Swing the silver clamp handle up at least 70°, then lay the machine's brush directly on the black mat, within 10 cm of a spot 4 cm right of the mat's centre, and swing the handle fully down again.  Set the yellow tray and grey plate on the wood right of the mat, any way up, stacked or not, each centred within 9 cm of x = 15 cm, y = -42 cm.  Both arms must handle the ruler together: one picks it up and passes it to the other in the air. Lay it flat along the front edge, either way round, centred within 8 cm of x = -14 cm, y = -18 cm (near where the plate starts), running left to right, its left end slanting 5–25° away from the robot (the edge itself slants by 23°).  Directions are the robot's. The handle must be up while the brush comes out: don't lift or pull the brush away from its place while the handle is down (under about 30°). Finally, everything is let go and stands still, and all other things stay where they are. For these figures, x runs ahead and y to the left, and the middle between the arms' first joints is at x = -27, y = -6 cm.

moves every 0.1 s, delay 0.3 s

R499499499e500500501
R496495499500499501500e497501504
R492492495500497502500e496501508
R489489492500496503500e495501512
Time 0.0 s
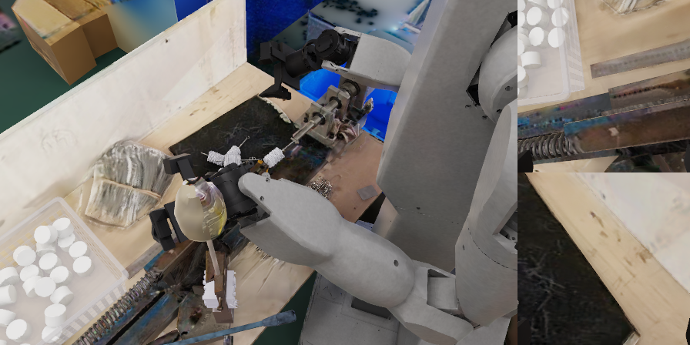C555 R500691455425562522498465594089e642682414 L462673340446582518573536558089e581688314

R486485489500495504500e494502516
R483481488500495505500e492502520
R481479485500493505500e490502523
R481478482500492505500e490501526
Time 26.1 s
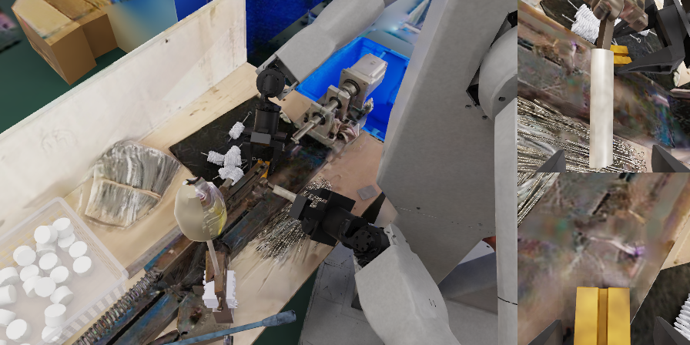C555 R501719403489576436402500518052e591645499 L525697367452552571541442570050e572644225

hold
R500500500500500500460
R500500500500500500460
R500500500500500500462
R500500500500500500471
R500500500500500500471
R500500500500500500471
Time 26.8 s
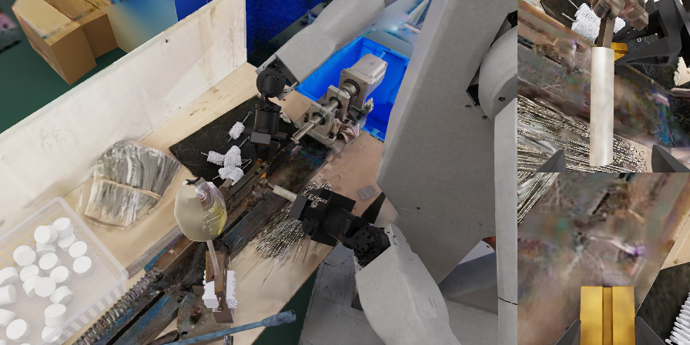C555 R501719403488576436402500518029e591645499 L525697367452552571541442570050e572644225

R501485503 L501490499498504502500
R501469505 L503480498497508504500
R506458523 L503467497495513507500
R509455540 L501462496493516509500
R514472560501499501490 L499462497493518510500
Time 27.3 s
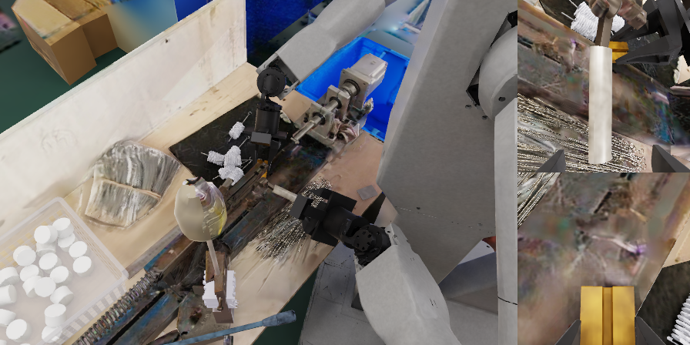C555 R502717403489576437402501518029e592643500 L526696367454553571543443570050e570642224

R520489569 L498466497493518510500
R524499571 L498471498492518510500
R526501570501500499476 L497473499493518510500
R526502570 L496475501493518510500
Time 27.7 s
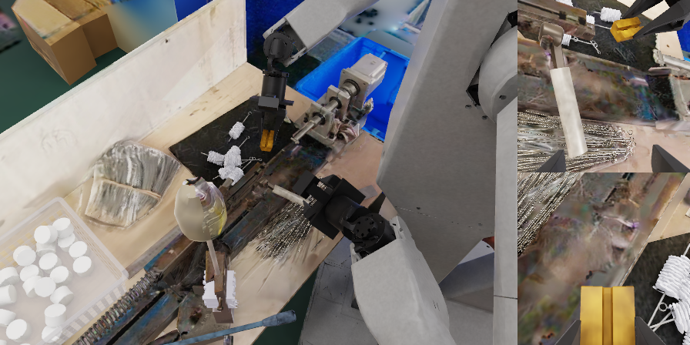C555 R505703419489576436401499517027e600631508 L527683366465556575563454563050e560633219

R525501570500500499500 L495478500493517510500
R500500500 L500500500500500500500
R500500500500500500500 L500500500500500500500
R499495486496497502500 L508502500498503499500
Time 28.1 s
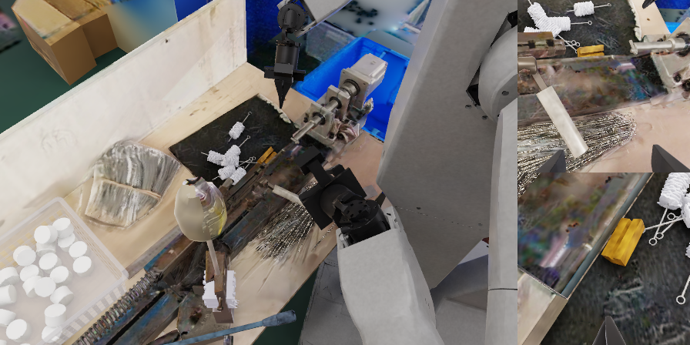C555 R516703449490576436401500515000e613619514 L527673366479561576584471546050e551625217

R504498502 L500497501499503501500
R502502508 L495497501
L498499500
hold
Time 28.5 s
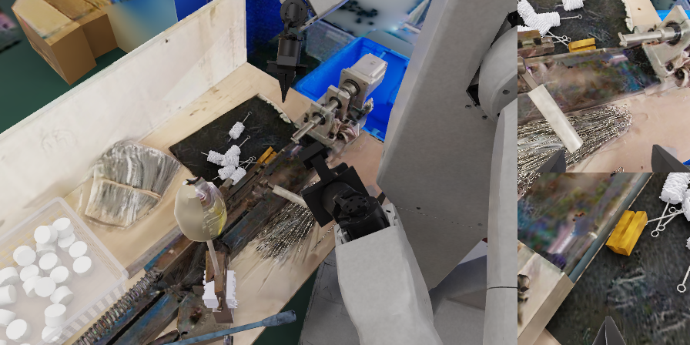C555 R515703447490575435401499515000e615617514 L528673366480562576584470546050e549624217

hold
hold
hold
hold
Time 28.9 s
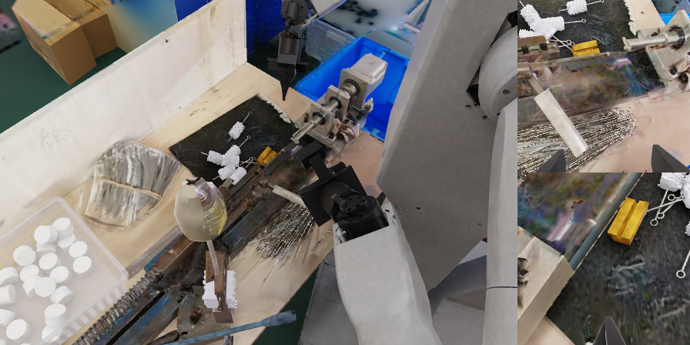C555 R516703449489576435401499516000e614617514 L527673366479561576584471546050e549624217

R496502496501495500540
R492504492501489500540
R485505485501483501540
R478504482501479502540
R475504480501478502534
R475505480501477502519
R478506480502477502505
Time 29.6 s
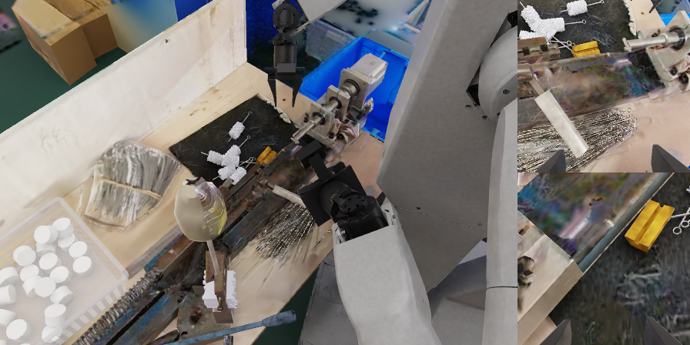C555 R515707446503577436400502498049e608622513 L527673366479561576584471546050e549623217

R479507480502478501500
R479507480501477501500
R479508481501477502500
R481508482501477502500
